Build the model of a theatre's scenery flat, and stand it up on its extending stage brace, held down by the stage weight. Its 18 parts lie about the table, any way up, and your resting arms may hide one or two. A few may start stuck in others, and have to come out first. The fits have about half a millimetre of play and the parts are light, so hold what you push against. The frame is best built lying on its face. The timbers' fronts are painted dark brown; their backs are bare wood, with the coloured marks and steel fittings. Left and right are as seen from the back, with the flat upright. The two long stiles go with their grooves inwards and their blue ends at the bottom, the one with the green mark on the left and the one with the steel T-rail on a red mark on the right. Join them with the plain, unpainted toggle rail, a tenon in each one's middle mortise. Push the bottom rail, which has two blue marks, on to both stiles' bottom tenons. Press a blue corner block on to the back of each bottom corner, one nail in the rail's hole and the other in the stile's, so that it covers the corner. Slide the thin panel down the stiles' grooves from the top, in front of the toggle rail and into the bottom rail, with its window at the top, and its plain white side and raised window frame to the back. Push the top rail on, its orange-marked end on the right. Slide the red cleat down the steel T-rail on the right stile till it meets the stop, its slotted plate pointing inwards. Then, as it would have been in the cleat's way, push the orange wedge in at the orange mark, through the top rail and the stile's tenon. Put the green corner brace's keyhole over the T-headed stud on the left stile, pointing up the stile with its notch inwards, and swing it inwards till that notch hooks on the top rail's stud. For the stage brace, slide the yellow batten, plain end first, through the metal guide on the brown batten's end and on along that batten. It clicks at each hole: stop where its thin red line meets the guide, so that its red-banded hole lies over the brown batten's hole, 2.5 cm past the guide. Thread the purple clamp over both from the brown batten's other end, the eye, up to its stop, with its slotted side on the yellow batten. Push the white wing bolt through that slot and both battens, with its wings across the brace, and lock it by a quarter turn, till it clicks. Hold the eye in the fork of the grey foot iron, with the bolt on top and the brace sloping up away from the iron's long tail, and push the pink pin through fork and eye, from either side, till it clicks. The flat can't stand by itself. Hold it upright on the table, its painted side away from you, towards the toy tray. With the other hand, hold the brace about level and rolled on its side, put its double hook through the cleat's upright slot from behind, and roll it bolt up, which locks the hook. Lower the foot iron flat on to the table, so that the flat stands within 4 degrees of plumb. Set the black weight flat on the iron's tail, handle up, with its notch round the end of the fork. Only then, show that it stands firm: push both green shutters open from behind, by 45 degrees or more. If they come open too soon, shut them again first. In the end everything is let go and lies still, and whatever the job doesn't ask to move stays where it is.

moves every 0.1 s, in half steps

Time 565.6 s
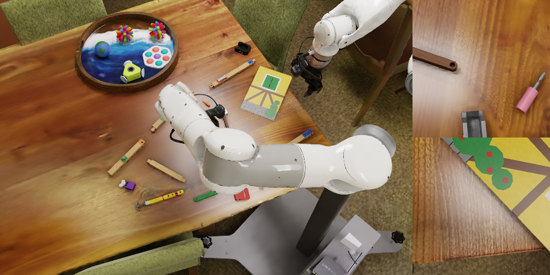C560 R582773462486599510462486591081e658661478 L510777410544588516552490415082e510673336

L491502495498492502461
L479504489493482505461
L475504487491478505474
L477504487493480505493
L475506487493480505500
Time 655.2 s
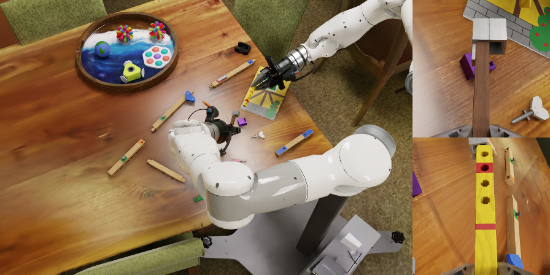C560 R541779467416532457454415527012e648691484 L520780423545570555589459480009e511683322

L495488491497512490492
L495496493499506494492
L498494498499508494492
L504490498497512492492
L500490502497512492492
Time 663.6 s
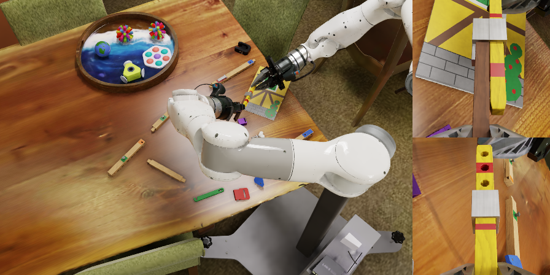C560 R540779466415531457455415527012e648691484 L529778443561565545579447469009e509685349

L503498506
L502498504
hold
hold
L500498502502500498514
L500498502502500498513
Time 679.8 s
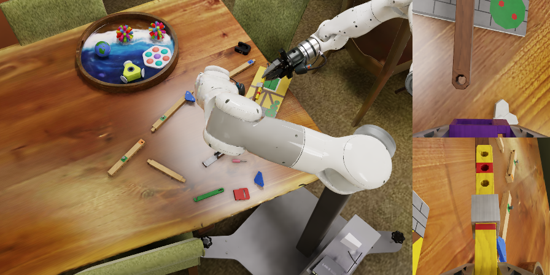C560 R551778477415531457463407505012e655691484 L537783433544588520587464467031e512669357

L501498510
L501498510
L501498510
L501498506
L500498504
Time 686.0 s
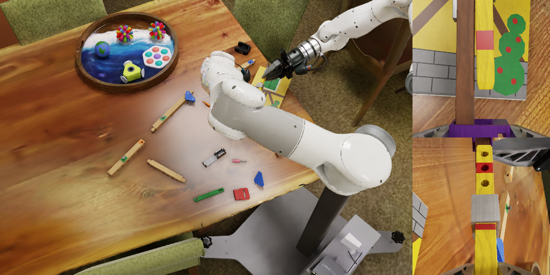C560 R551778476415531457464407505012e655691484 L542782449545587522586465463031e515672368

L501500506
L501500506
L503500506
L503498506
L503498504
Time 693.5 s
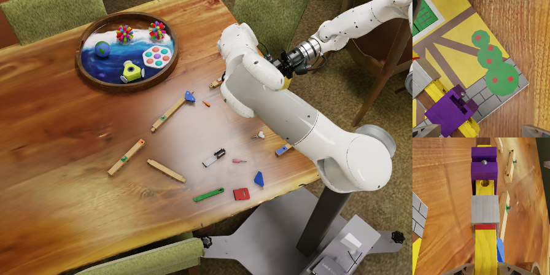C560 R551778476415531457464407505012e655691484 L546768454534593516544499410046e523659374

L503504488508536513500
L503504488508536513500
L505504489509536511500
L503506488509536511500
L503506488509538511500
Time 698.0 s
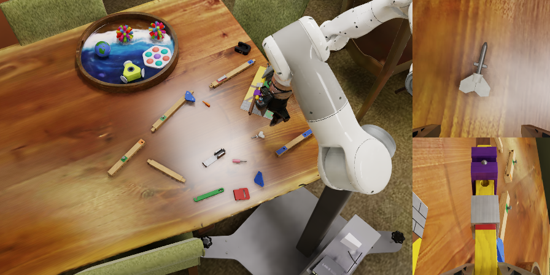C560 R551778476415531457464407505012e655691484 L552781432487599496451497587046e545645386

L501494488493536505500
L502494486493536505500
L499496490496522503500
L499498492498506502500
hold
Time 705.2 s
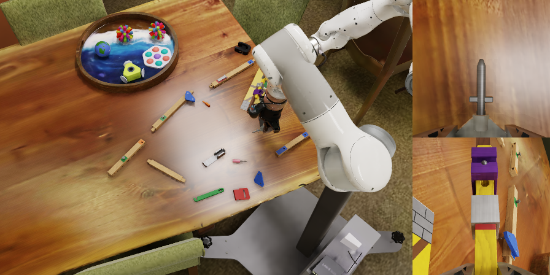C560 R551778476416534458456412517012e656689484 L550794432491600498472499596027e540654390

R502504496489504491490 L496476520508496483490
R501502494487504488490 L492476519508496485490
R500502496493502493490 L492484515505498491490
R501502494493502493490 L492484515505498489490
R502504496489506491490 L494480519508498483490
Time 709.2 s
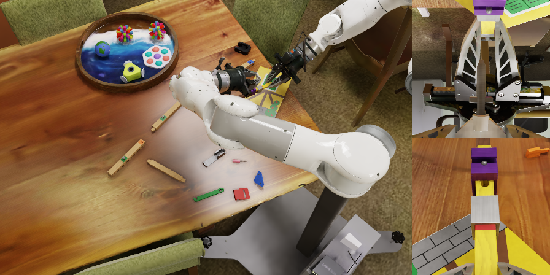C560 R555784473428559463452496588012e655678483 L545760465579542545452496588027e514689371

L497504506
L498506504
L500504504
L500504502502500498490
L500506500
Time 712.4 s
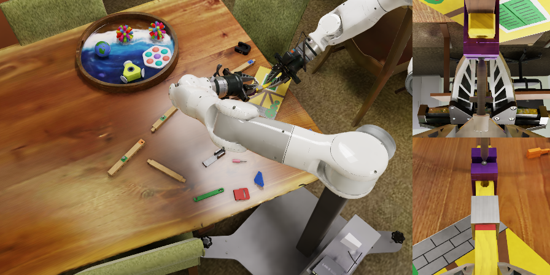C560 R555784473428558463452496588012e655678483 L544768466579540546452496587027e516697373

L498506500
hold
hold
L500504500
L500506500
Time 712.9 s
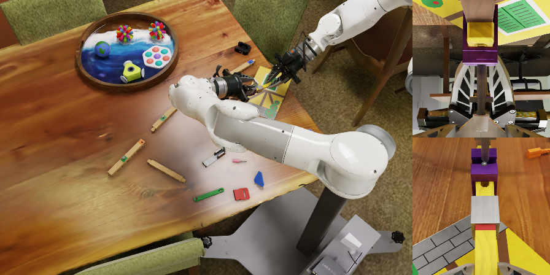C560 R555784473428558463452496588012e655678483 L543768466579540546452496587027e516698373

L500506500
L500506500
L500506500
L500506500
L500504500
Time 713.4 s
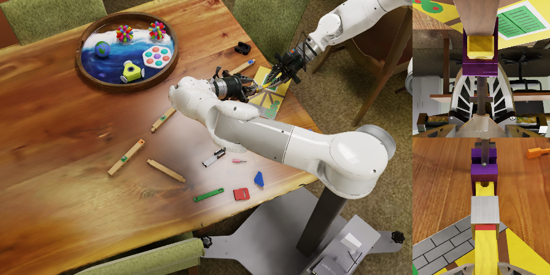C560 R555784473428558463452496588012e655678483 L543770466579540546452496587027e517699374

L500504500
L500506500
L498506500
L500506500
L500506500
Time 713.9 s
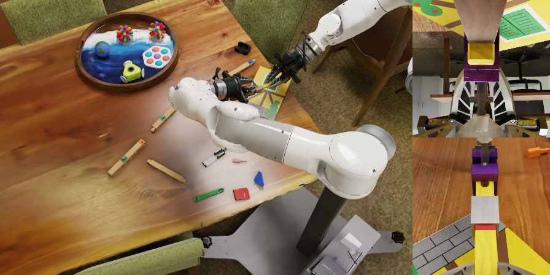C560 R555784473428559463452496588012e655678483 L543771466579540546452496587027e517700374

L500506500
L500500500
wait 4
L498500500
L496500498
L496502498
L496504500
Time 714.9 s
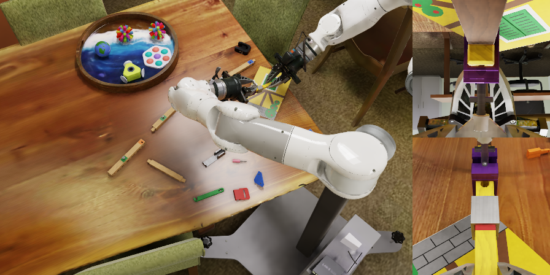C560 R555784473428558463452496588012e655678483 L543771466579540546452496588027e517700374

L496506500
L498508500
L498506500
L498506500
L498506500
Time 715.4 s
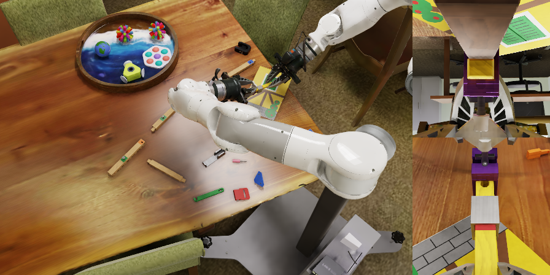C560 R554784473428558463452496588012e655678483 L542772466579540546452496587027e518701375

L498508500
L498506500
L498506500
L498506500
L496508500
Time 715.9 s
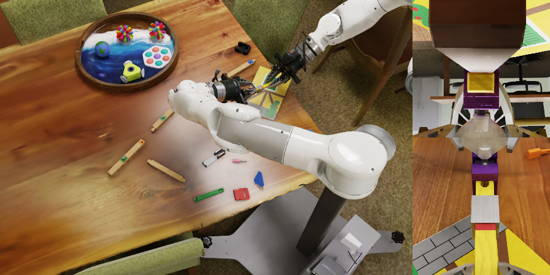C560 R555784473428558463452496588012e655678483 L542774466579540546452496587027e518702375

L498504500
hold
hold
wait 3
L498502500504484500490
L498502500506470501490
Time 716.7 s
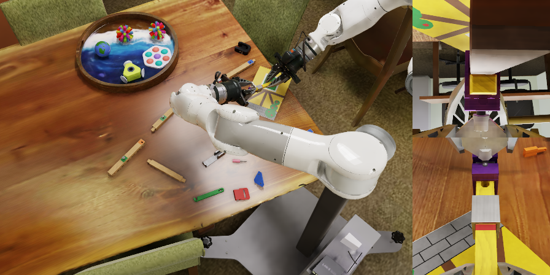C560 R554784474428559464453495588012e655678483 L542774467577539550448494585027e517701373

R501498494 L501500494504466500490
R501500492 L501500492502466500490
R503500492 L501500492504466500490
R503500494 L501502494504466500490
L500502496504464500490
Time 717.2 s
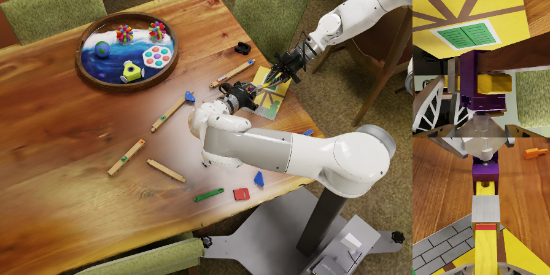C560 R554784473427558464452496588012e655678483 L542774466554536576422489561027e510689358

L500502496504464500490
L501502494504464500490
L500502496504466500490
L500502496504466500490e499494494
L498502498504464500490e500500502
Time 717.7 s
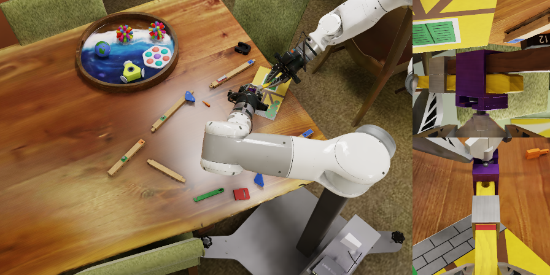C560 R554784473428558463452496588012e655678483 L542774466527532591406486532027e509688353

L500502498504464500490
L500502498504464500490
L500504498504466500490
L500504498504466500490
L500504500504464500490
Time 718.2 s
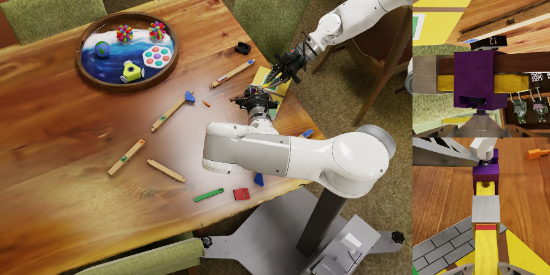C560 R555784473428558463452496588012e655678483 L541774466499528596401485504027e510693355

L500504500504464500490
L500502500504464500490
L500502500504464500490
L500502500504464500490
L500502500506466501490
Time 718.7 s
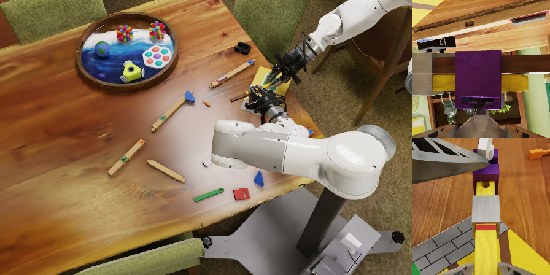C560 R555784473428558463452496587012e655678483 L541774466464524590407485467027e516707366

R500500504 L500502502506466503490
R500500504 L500502502504464502490
R500500504 L500502502502480500490e525572479
R498500504 L496502502502494496490
R496498503 L496500503
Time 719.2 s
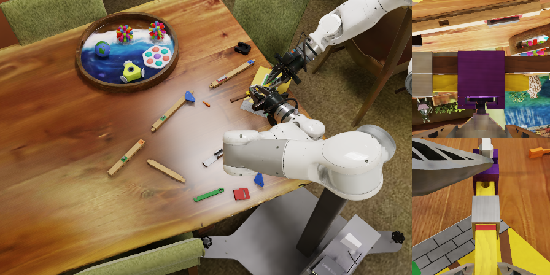C560 R555784473428559463452496587012e655678483 L541774466448521583414485451027e522721368

hold
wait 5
L500500500500500500514
L500500500500500500514
L500500500500500500512
hold
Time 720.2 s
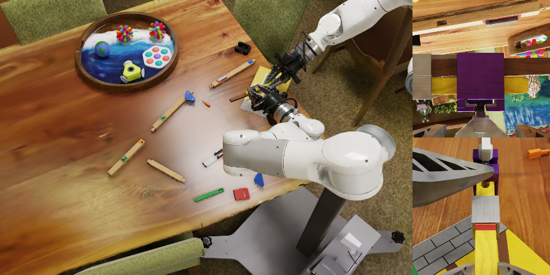C560 R554784473428558463452496588012e655678483 L541774466448521583415485450040e521720367

hold
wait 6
L505484495487500490500
L507466489476498479500
L517462496489498471500
L526482499500498466500e490506465
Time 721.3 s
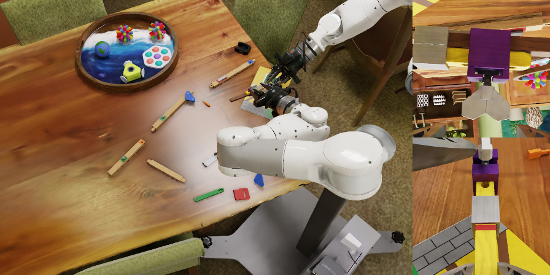C560 R554784473428558463452496588012e655678483 L543770464451536580413491451040e518715366

L521502490505496462489e493520455
L516506486507494461489
L508506481504494464494
L505506476502494464500
L499506474500494468500
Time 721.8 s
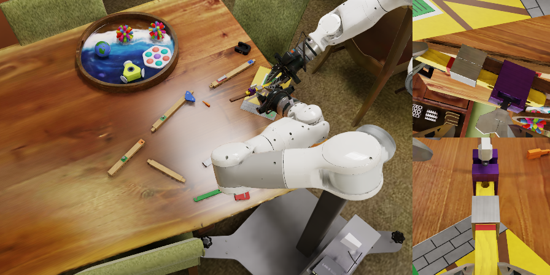C560 R554784473428558463452496588012e655678483 L547772460463549579419525447030e515717353

L497506473500494470500
L495504475497494471500
L493504473495496475500
L493502475495496477500
L491502475495494477500
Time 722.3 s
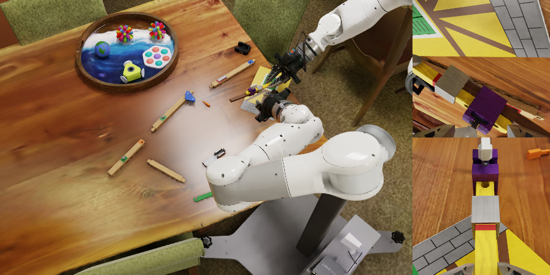C560 R554784473428558463452496588012e655678483 L547774453472559576428540443030e513714342

L489500476494494479500
L489500476492494481500
L489500476492494481500
L487498478492494483500
L485500478490494483500
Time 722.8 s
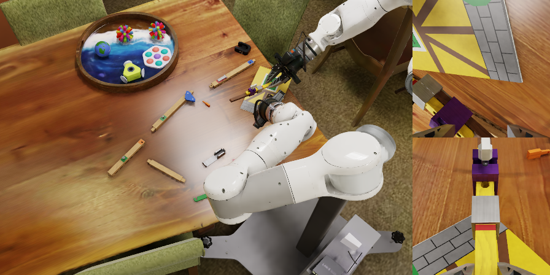C560 R554784473428558463452496588012e655678483 L544776446480569569440547436030e512710333

L486498480490494483500
L485496478492494485500
L487498478492494485500
L485500478490494485500
L484498480488494486500
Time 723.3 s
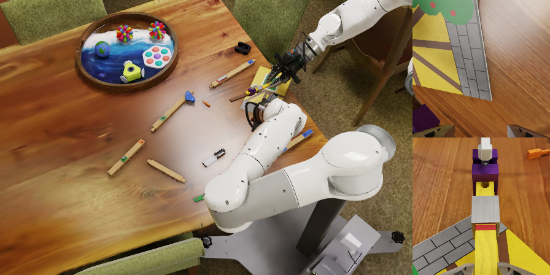C560 R554784473428558463452496588012e655678483 L542777439490579560452549427030e512706326

L480498479487494488500
L481498478489494489500
L479500477489492489500
L479500477487492488500
L478500479487492488500
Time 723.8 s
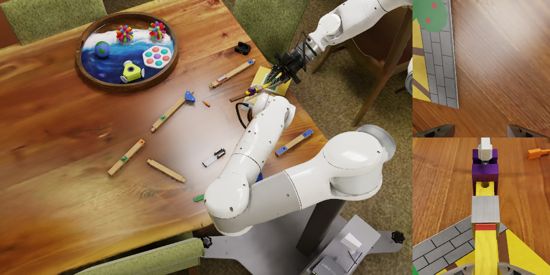C560 R554784473428558463452496588012e655678483 L539777433497586550462545419030e512703323

L478500479487492488500
L481500478487492488500
L479500477487492488500
L479500477487494490500e496482500
L478500479487494492500e496482502
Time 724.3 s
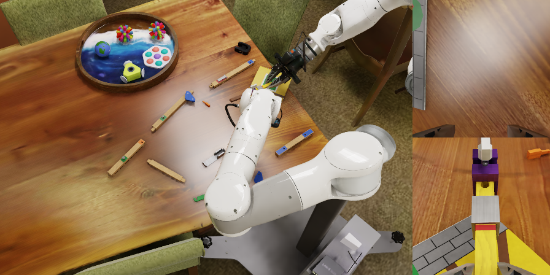C560 R554784473428558463452496588012e655678483 L535778427503592540471539412030e512700322

L481504476485492490500
L483504476485492490500
L481500478487494490500
L482498480487494490500
L478500479487492492500
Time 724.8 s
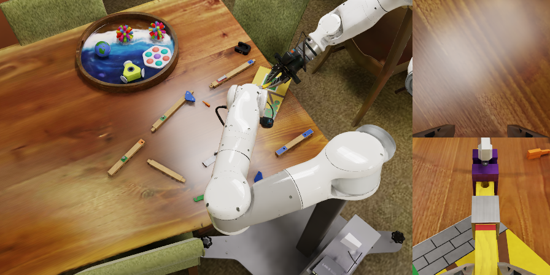C560 R554784473428558463452496588012e655678483 L532779420510596527480529406030e511698322

L480500479487494492500
L482500480489494493500
L480498479489494493500
L480498479489494493500
L480498481489494495500
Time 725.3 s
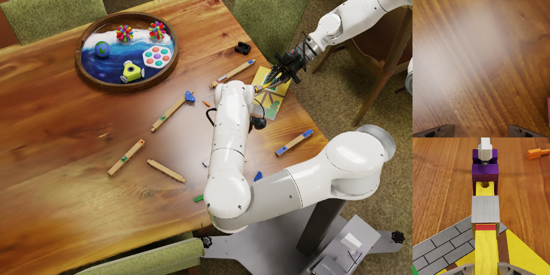C560 R554784473428558463452496588012e655678483 L528779414516597517487519403030e511697323

L489498489492496497500e495482505
L489498491494498497500e495478505
L488502482492496497500
L488504484492496497500
L490502487493496495500
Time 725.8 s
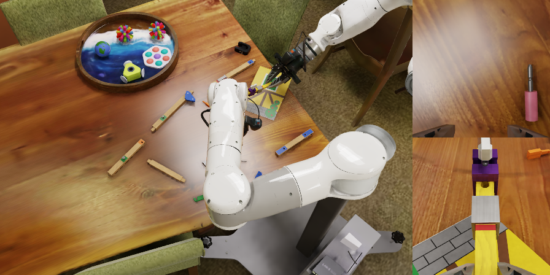C560 R554784473428558463452496588012e655678483 L525780410519598512490514401030e510694324

L490500487493496495500
L488500486492498497500
L491500491e497480506
L495500493496498498500e497478506
L495502491
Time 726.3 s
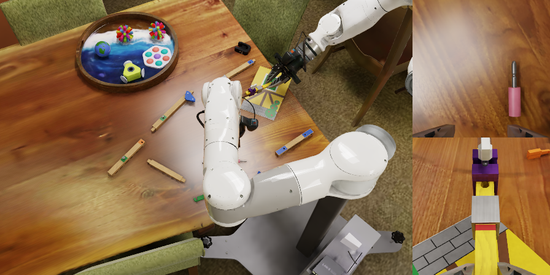C560 R555784473428558463452496588012e655678483 L524780408521598507492509401030e510692325

L495502493496498500500
L493500493496498498500
L493500491496498498500
L493500491496498498500
L495500491496498498500e497480508
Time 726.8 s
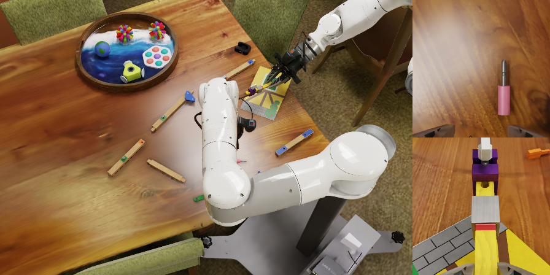C560 R555784473428558463452496588012e655678483 L523780406522597505494507400030e510692325

L493500493496498500500e497476508
L493502493496498500500
L495502493
L495498493496500498500
L495498493494498497500
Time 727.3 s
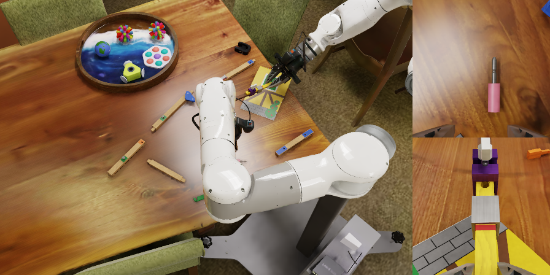C560 R555784473428558463452496588012e655678483 L522780405524597502495503400030e510689326

L493500495
L495500493e499480506
L495500493496498500500e499476506
L495502491
L495502491496498498500
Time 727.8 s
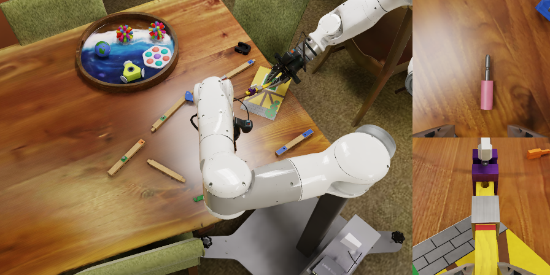C560 R555784473428558463452496588012e655678483 L521780403525597500496501400030e509686328

L493498493
L495498495
Le499488506
Le499488508
hold
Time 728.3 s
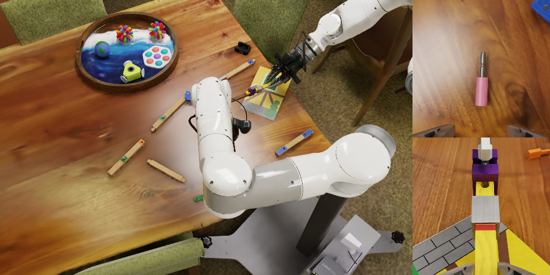C560 R555784473428558463452496588012e655678483 L520780402525597500497500400030e509685327

hold
hold
hold
hold
hold
hold
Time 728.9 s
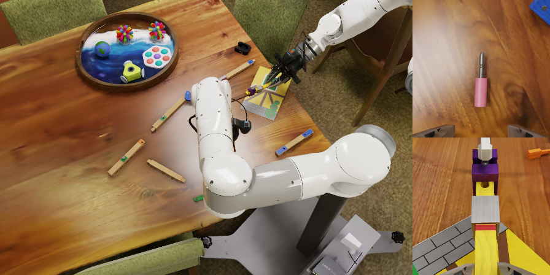C560 R555784473428558463452496588012e655678483 L520780402525597499497500400030e509685328

hold
L502512502
L504524500
L506532497
L504530497498502500500
L504530497e498496516
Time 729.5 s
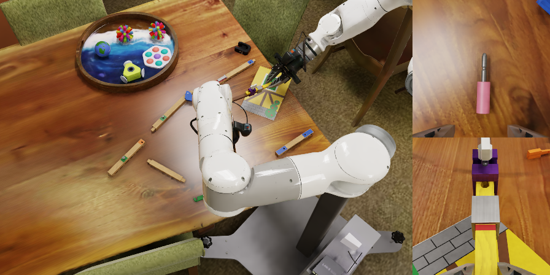C560 R555784473428558463452496588012e655678483 L521785403525597500496500400030e509686329

L504530497e498494516
L504528497
L504526498
L504520497
L502518496
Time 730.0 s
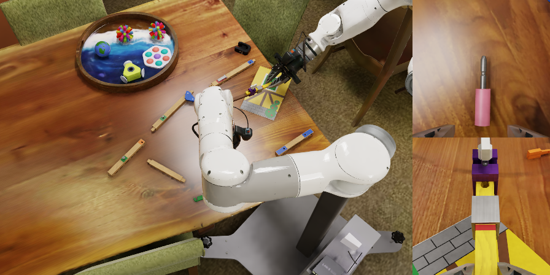C560 R555784473428558463452496588012e655678483 L522791403526597499496500400030e509686331

L502520498
L504522497
L502516496
L502512498
L500510498
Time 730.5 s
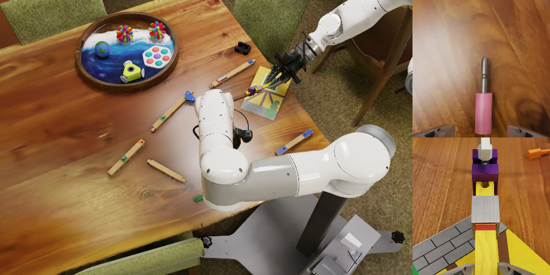C560 R555784473428558463452496588012e655678483 L523795403526597499496500400030e509687333

L502510498
L502510498498500500500
L502510498
L500508496
L502508496
